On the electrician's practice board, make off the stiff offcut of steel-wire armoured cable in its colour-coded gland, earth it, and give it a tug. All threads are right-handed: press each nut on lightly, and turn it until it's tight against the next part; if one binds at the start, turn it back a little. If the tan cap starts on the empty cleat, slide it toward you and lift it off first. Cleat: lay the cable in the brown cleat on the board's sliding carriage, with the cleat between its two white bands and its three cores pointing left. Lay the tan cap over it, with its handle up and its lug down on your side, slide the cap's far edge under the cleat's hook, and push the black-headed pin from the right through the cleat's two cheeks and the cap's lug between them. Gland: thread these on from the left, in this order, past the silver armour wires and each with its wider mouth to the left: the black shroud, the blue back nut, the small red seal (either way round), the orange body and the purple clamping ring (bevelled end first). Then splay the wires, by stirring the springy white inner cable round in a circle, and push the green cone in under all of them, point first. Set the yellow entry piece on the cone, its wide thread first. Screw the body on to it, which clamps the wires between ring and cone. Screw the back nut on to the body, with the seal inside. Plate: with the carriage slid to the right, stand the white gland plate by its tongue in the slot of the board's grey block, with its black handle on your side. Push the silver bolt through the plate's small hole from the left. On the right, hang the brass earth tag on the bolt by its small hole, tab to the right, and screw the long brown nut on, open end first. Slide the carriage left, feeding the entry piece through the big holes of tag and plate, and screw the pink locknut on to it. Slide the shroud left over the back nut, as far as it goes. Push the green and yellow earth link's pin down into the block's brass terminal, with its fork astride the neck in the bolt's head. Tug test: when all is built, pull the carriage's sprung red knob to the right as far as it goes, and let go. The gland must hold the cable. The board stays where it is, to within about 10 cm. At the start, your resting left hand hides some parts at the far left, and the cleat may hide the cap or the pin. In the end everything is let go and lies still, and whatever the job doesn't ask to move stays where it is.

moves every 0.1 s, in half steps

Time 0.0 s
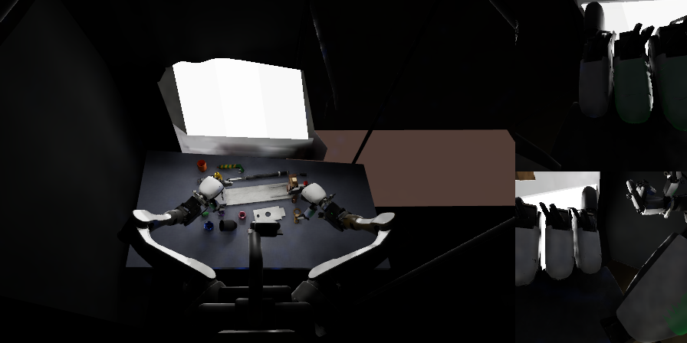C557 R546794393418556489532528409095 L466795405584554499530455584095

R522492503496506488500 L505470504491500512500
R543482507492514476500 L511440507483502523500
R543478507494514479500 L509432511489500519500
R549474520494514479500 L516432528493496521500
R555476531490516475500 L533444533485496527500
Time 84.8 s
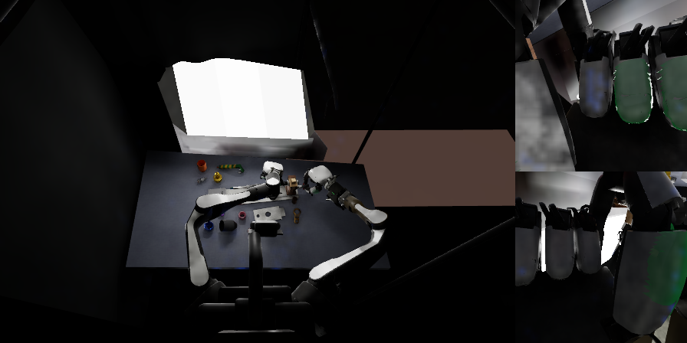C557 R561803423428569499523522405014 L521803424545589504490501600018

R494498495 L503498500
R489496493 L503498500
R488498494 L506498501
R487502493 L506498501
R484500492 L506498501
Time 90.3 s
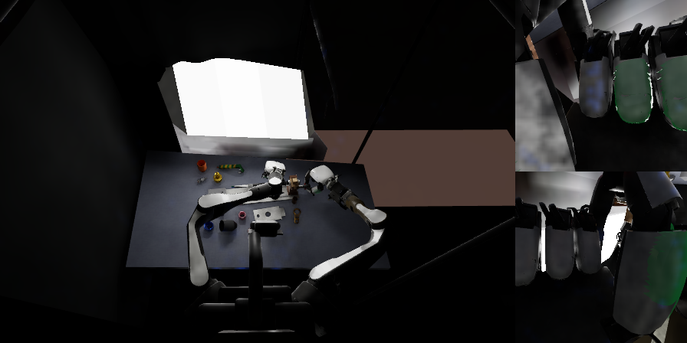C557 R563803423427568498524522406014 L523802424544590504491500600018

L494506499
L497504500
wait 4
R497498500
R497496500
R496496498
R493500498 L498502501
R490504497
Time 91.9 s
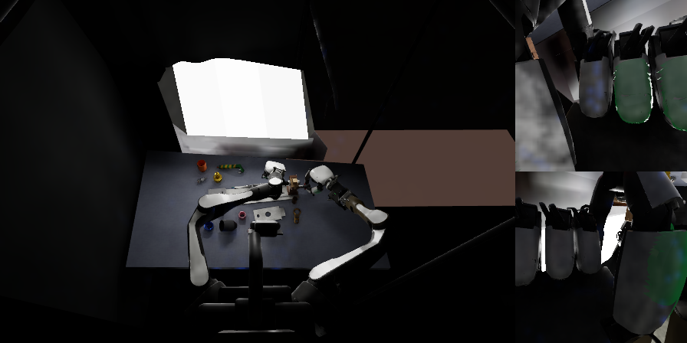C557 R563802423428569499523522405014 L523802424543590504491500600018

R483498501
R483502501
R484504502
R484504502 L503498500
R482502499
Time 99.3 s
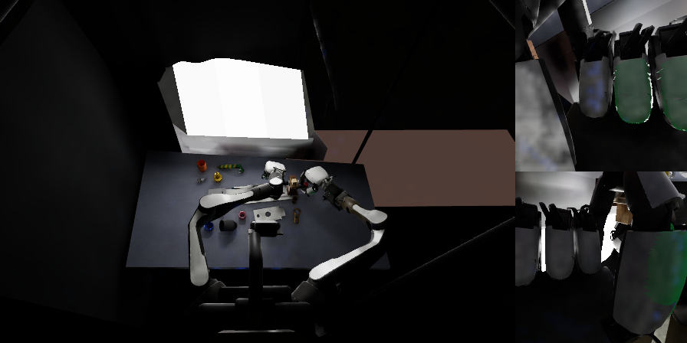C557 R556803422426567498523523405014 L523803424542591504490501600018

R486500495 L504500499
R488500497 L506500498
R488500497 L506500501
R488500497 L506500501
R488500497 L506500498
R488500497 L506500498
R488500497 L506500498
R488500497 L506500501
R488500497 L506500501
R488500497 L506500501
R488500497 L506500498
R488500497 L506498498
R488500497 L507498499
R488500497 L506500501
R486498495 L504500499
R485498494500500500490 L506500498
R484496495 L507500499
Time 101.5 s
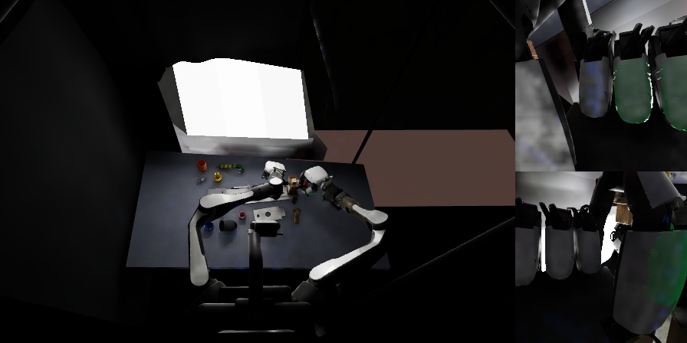C557 R556803422427568499522522405014 L522803424542591504490501599018

R478500492 L507498499
R477500493 L509500498
R477500493 L507500499
R479500493 L509500498
R479500493 L509500498
R479500493 L509500498
R479500493 L509500498
R479500493 L509500498
R479500493 L509498498
R479500493 L509500498
R479500493 L507500499
R479500493 L507500499
R479500493 L509500498
R479500493 L509500498
R479500493 L509498498
R492500496500498503490 L510498500
R506502501499500498490 L512500499
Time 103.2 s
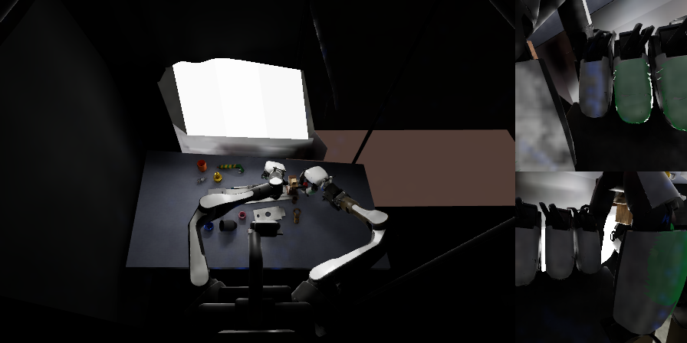C557 R556803422427568499522522405014 L522803424541591504490501599018

R504502502500500500514 L512500499499502498526
R501502502500500500514 L512500499499502498526
R500502500500500500510 L510500497500502497521
R510502500500502497506 L490500500501498504512
R522502503499504493505 L480500503499494506508
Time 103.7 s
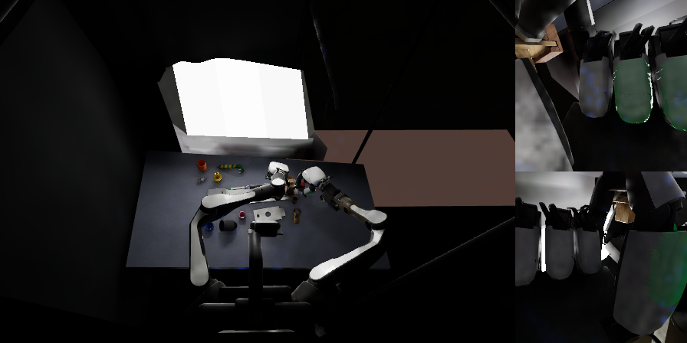C557 R553803422425566498523523405018 L527803423544590502493501600032

R524502504499504493500 L482500506501496504506
R521500504501504494500 L486500505501498502505
R518500504 L490500503
R514500505 L492500503
R518496504500502497525 L485474491500496503510
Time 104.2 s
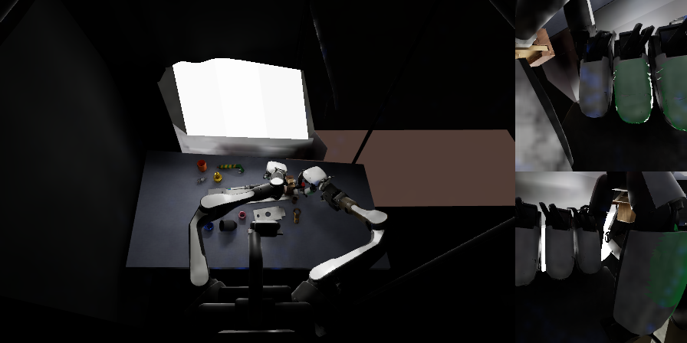C557 R554802422426567498523523405021 L524803424543590503491501600034

R521492504499500498525 L477448480499496506510
R524490504500500500520 L473436478501496504508
R518466497504494492537 L461448472501494502512
R505442486506490488533 L447468460500494503511
R498426484507488487525 L437480455498494504509
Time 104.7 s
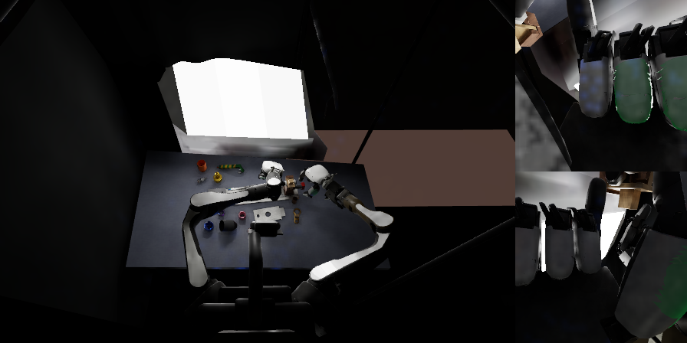C557 R556796420430571495529521407056 L517792416539592504488501599043

R484438469507486487539 L433490453499494506512
R474456457508486484534 L432494454501494504511
R462466448507486487525 L433498453501496504509
R464498454506486488514 L430504453499496506512
R468530462506486488509 L429510451499494506511
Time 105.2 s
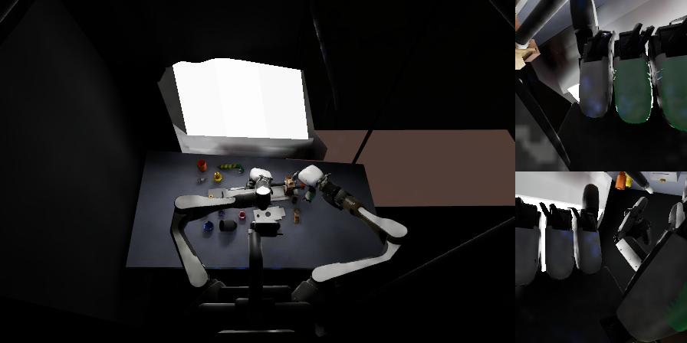C557 R550789411439579492541523412087 L504791406536593505484500599052

R473550465503486488506 L432510452498494504509
R479534476498492494505 L432512452499494506512
R482514486497494500500 L432516452499494506511
R490502497 L433518453499494506509
L432520452498494507508
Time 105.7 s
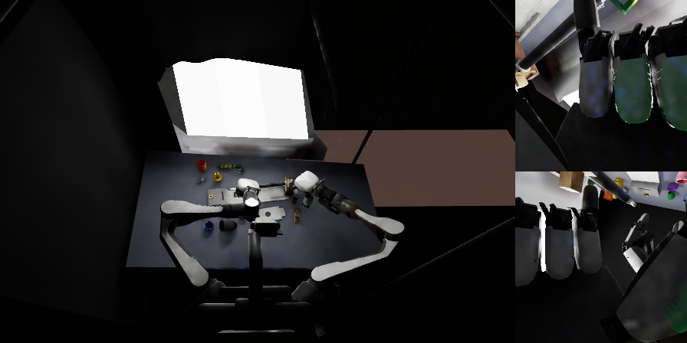C557 R548795407445582489547521414090 L489794394532594506480500598062

L432522452499494506507
L435524452499496506506
L435528452498496507505
L436528453498494507500
L441526457498494507500
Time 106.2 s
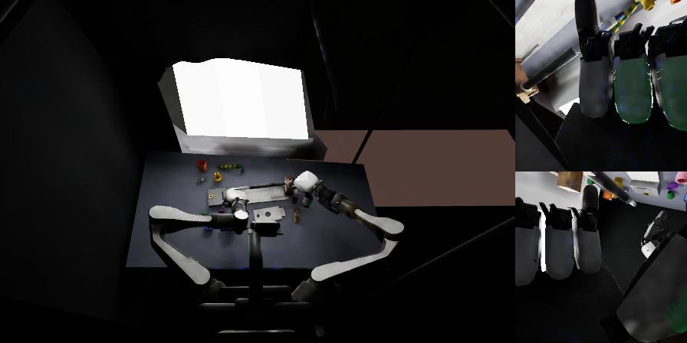C557 R547795407444582489548521415090 L476800384528596507476500597065

L458518469499496506500
L467520477
L474522480
L474524480498498504500
L478522482
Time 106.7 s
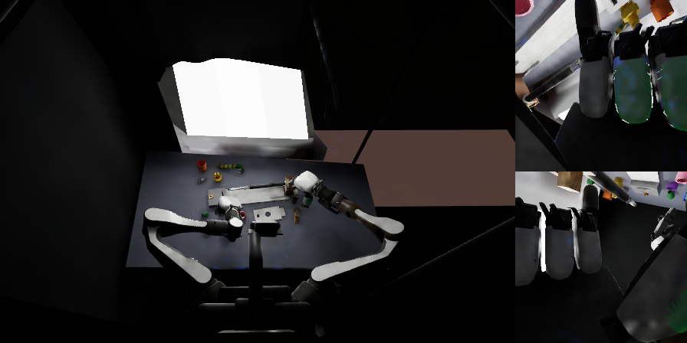C557 R547795407444582489548521415090 L469804379526596508474500597065

L485516487
L487514490
L488512491500498503500
L488512491
L490512490
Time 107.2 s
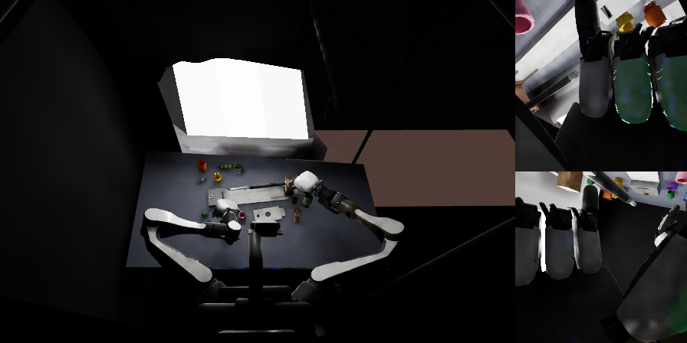C557 R547795407444582489548521415090 L466808377524597508472499596065

L493510491
L495506494
L498502497
hold
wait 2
L502512499
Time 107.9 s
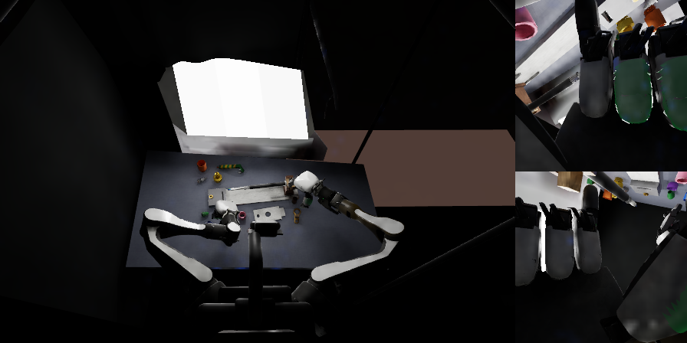C557 R547795407444582489548521415090 L465809376524597508472499596065

L500522500
L500526497
L502520499499500498500
L503516500
L500516500
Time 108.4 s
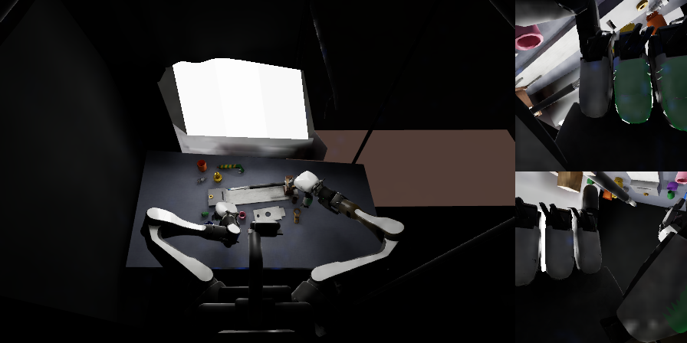C557 R547795407444582489548521415090 L465813376525596508472499596065

L500518500
L502518499
L502518499
L503512498
L502506499498502501460
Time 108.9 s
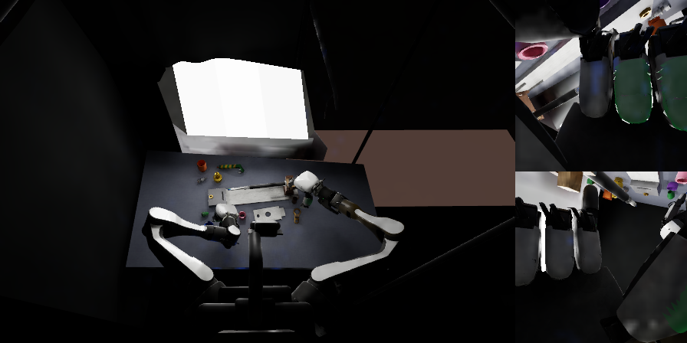C557 R547795407444582489548521415090 L465816375525596508472499596061

L503502500500500500460
L501502502500500500460
L503500500500500500460
L503500500500500500460
L502500499500500500460
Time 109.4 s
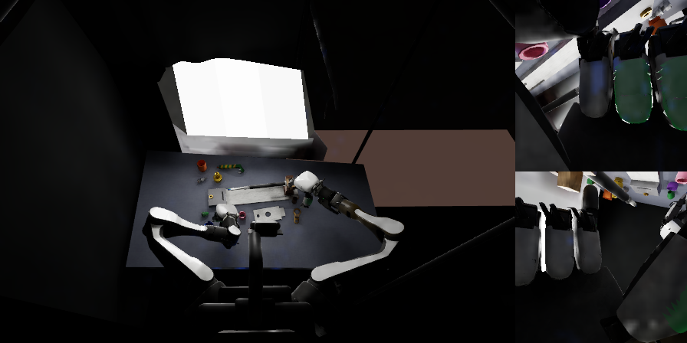C557 R547795407444582489548521415090 L465816376525596508472499596051

L500502500
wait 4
L486476524510506490490
L470452549520512480490
L448446563524512479490
L432454568523506484490
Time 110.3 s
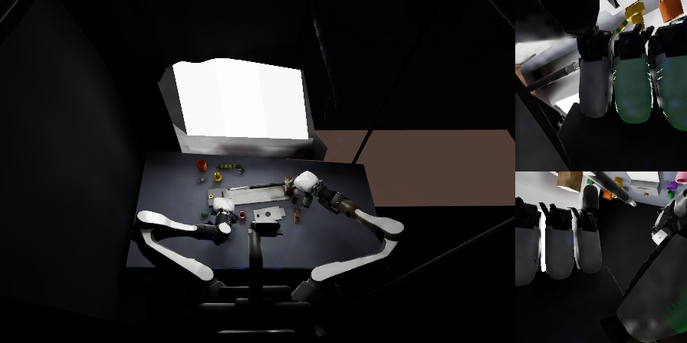C557 R547795407444582489548521415090 L465811382539591514481494598051

L434470559518504491490
L438476561518506491490
L443478564520508487490
L444482559517506489490
L443484560517506492490
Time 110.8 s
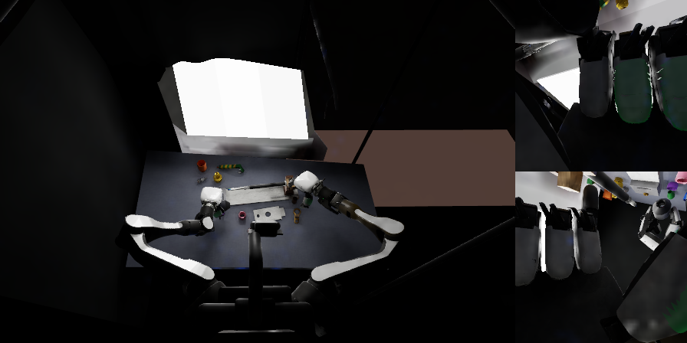C557 R547795407444582489548521415090 L455805397555580524486481597051

L451486561518506491490
L456488557515506493490
L465494540510504497490
L479496534510504497490
L489498531509504495490
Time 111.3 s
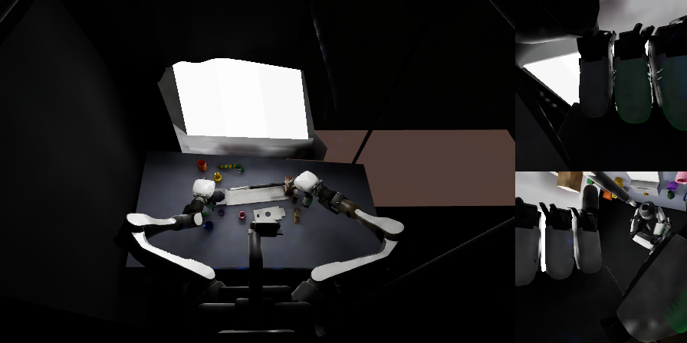C557 R547795407444582489548521415090 L449803407561574529488472595051

L495500529509504495490
L497500525506502495490
L498500520506502495490
L499498518506502495490
L498500517506502498490
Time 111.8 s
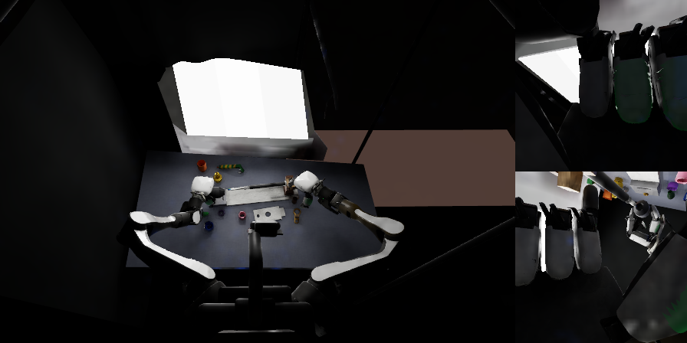C557 R547795407444582489548521415090 L449804413566569531490468594051

L499498518506502498490
L501498517505502496490
L500498510
L498498504
hold
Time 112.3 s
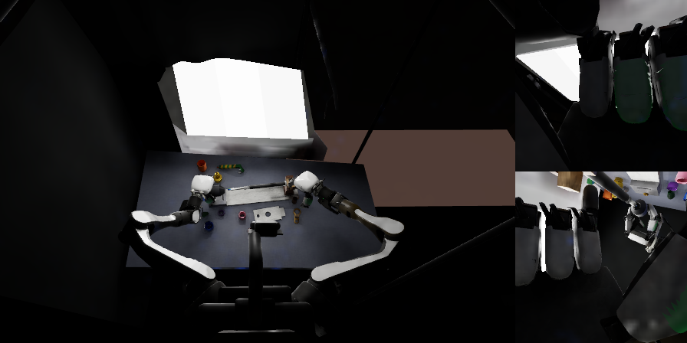C557 R547795407444582489548521415090 L449804415567567531490466594051

L501496502
L501496502
L501496502
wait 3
L510500503
L521500504500500497490
L542498505
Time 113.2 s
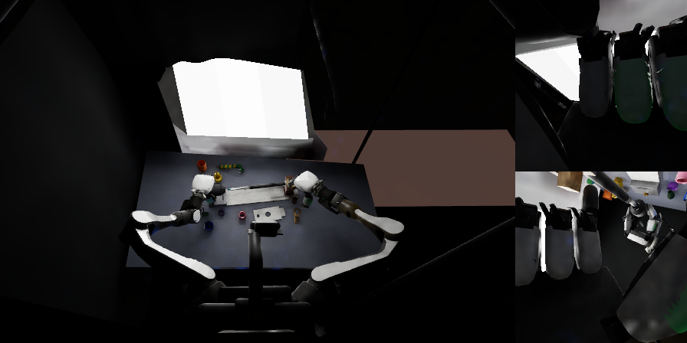C557 R547795407444582489548521415090 L449804416567567532490465593051

L556500507
L575498508
L586498507
L591496506
L588496505501502494490
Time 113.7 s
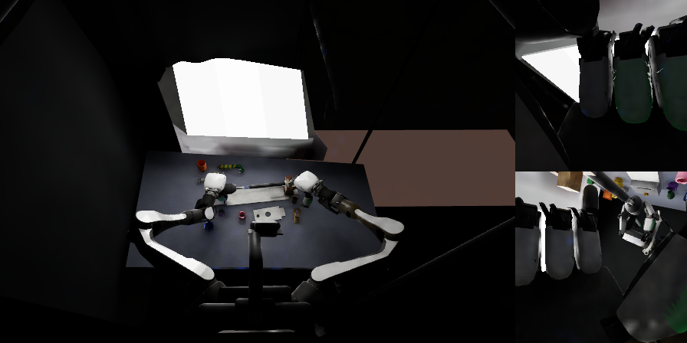C557 R547795407444582489548521415090 L464803418566568533489465593051

L576496504
L557498501
L541500501
L524500502
L516500501
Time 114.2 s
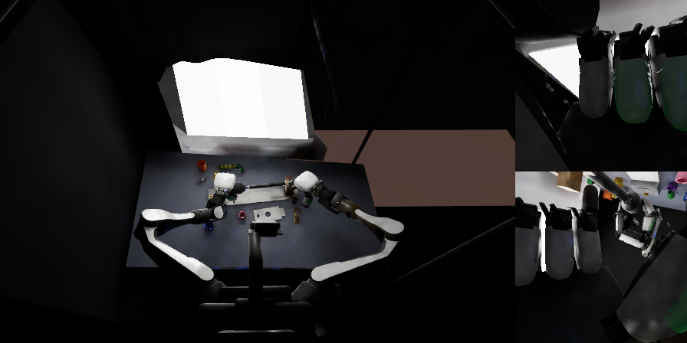C557 R547795407444582489548521415090 L474803418567566532490465593051

L511498501
L511498501
L511498501
L511498501
L511500501
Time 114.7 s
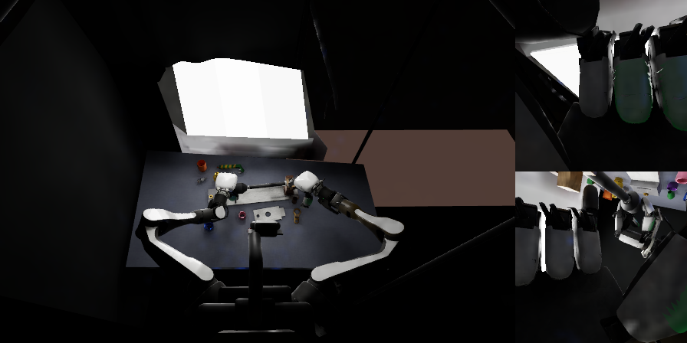C557 R547795407444582489548521415090 L476803419567566532490465593051

L511500501
L512500503
L512498503
L516498501
L516498498
